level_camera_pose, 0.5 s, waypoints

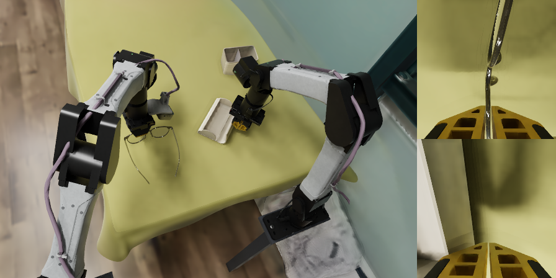R 242 730 560, -6 100 2, 90 6 -43, 0. L -69 722 492, 5 100 -5, 47 -7 -88, 3. Camera 780, 16 82 55, 98 -19 0
R560683390494600502590506457000 L483680373505600495547493412003

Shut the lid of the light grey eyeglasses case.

R560683390495600502590506457000 L483681373504600494547492412000
